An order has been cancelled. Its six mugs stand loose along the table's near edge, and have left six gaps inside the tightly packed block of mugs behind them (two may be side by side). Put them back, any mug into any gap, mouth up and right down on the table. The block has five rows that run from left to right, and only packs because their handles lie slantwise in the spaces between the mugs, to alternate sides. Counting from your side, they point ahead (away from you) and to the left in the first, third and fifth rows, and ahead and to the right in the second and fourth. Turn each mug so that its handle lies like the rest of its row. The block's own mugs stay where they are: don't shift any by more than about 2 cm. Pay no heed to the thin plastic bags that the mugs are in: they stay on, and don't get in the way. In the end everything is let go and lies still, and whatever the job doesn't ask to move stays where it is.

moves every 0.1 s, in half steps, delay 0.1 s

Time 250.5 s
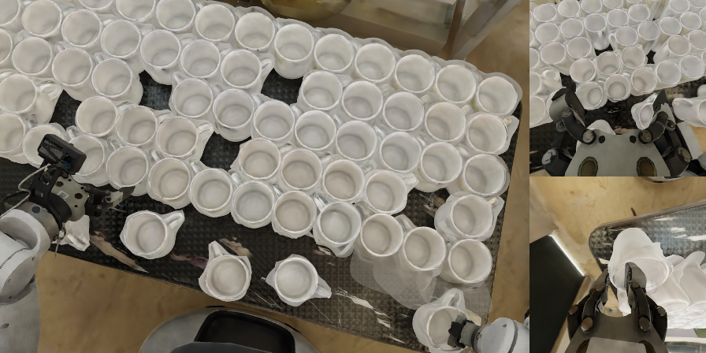C579 R592768226500600500410500543021e608637187 L426739302544558569586496449121e403725183

R500500500500500500489
R500500500500500500494
R500482500500500500494
R500464500500500500494
R501430504502500499504
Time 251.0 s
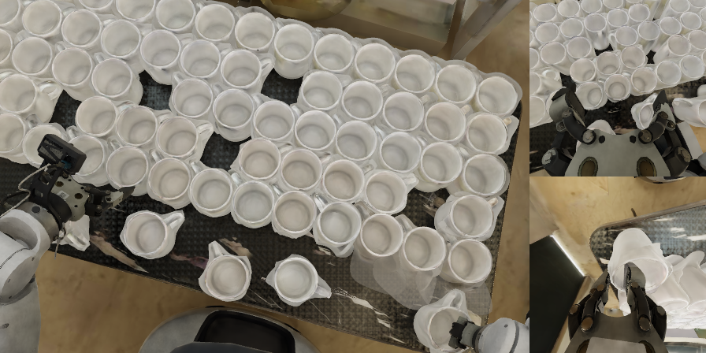C579 R592766225500600500410500543020e607635186 L426739302544558569586496449121e403725183

R501406504
R504392507e436404469
R504390509e427406468
R504408532502508499500
R499428558505516505500
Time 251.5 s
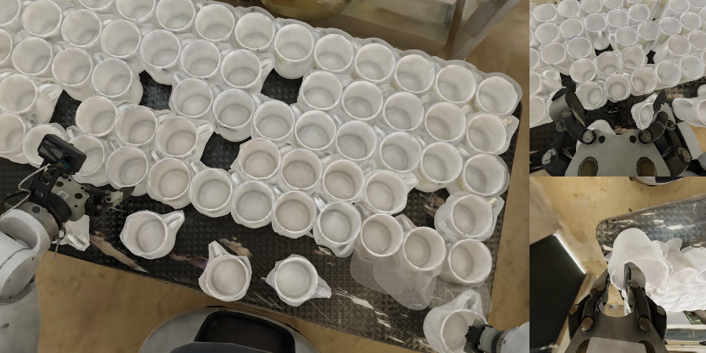C579 R591744226499600500410499544020e596618181 L426739302544558569586496449121e403725183

R494460580510520506500
R492484581508522506500
R488498578506520509500e517522539
R492502548503512505500e508512529
R494502549505512505500
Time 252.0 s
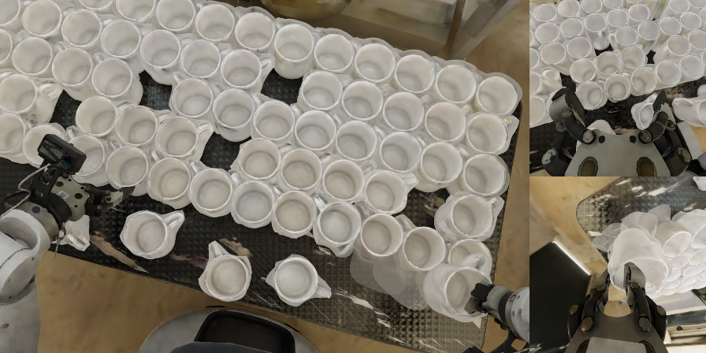C579 R589737243493600506420491559020e597619184 L426739302544558569586496449121e403725183

R489500561506520507500
R488498578508522508500
R491500550505512505500
R492504550505512505500
R489508561506520507500
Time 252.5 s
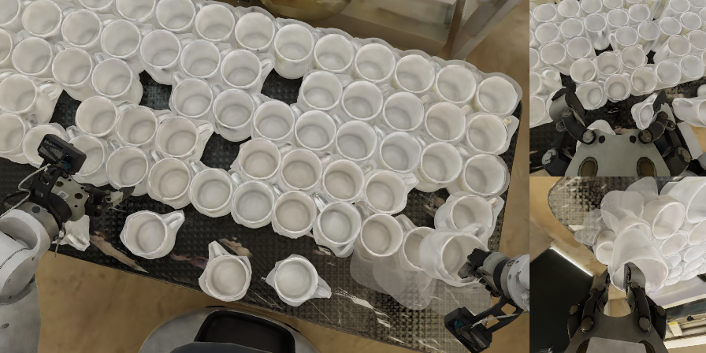C579 R587737257490599511430485569020e599623190 L426739302544558569586496449121e403725183

R490506573508520506500
R492506548505512505500
R494506539505510503500
R494506539503512503500
R494506539505512503500
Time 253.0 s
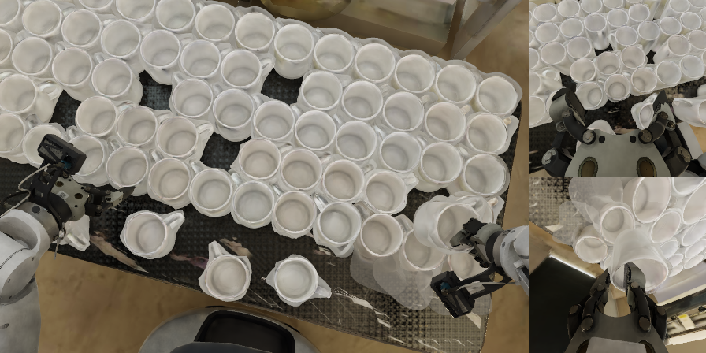C579 R585739270488598518441478578020e600628197 L426739302544558569586496449121e403725183

R496504532504508501500
R494504524502506501500
R495502522502506501500
R496500518
R500500515502504501500
